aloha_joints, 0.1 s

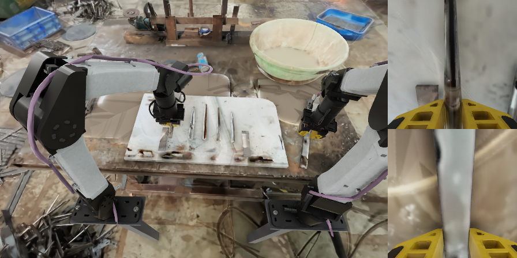R joints -17 100 57 -47 0 4, 271 -373 14, 0 0 -100, -36 -93 0, 22. L joints -34 101 68 -52 -5 -31, 284 117 57, 13 1 -99, -3 -100 -1, 14. Camera -124 8 607, 57 4 -82, 3 -100 -3
[-0.587, 1.754, 1.192, -0.902, -0.079, -0.549, 0.14, -0.297, 1.744, 0.995, -0.826, 0.000, 0.069, 0.23]

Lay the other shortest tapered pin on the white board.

[-0.612, 1.791, 1.219, -0.857, -0.100, -0.574, 0.00, -0.297, 1.744, 0.995, -0.826, 0.000, 0.069, 0.00]
